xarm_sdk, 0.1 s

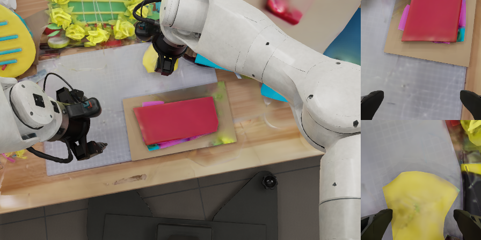R 499 43 42, 3 27 -96, 99 -12 0, 66. L 315 187 97, 11 -31 -95, -94 -34 0, 81. Camera 142 -3 893, 23 1 -97, 0 -100 -1
right.set_servo_cartesian([499.3, 42.9, 42.1, 180.0, -15.8, 83.2])
right.set_gripper_position(679)
left.set_servo_cartesian([315.5, 187.1, 97.0, 179.9, -19.1, -70.0])
left.set_gripper_position(839)

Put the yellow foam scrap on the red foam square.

right.set_servo_cartesian([500.0, 43.1, 46.2, 180.1, -15.9, 83.0])
right.set_gripper_position(555)
left.set_servo_cartesian([315.9, 186.7, 97.9, 179.9, -19.3, -70.0])
left.set_gripper_position(850)
